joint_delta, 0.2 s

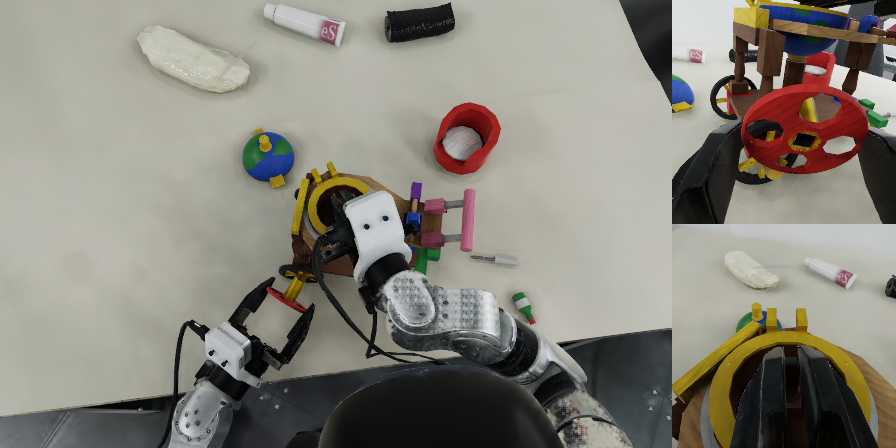R joints -43 -17 33 -32 59 50 -57, 335 13 155, 92 31 -26, 32 -95 0, 8. L joints 6 40 -19 -9 -38 -27 -22, 243 90 82, 75 -66 10, -66 -74 13, 60. Camera 94 49 686, 37 -5 -93, -13 -99 0

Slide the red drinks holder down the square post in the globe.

R501499504506501504498492 L500500500500500500500459
